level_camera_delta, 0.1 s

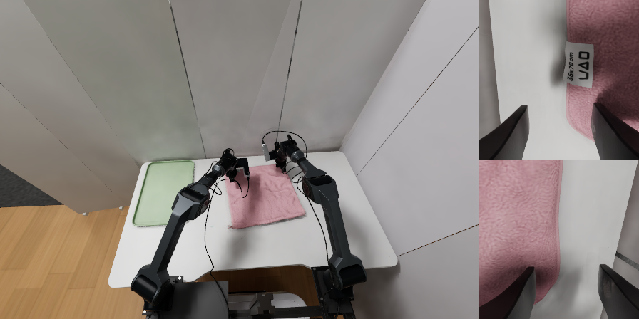R 194 877 678, -6 94 35, -17 -35 92, 50. L -59 873 630, -4 89 46, 15 46 -88, 50. Camera 911, -1 79 62, 100 1 0

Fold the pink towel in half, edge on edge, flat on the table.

R498509510502500501499 L497510512502499498501
